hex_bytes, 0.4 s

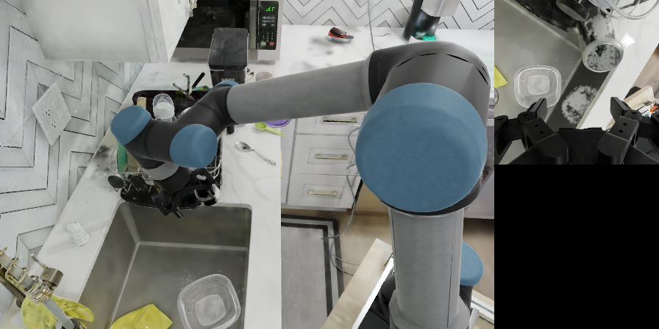R -125 665 544, 31 94 11, 83 -33 46, 78. Camera 814, 0 70 72, 100 0 0

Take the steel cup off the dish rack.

8A187E83E7F07F57EC15C
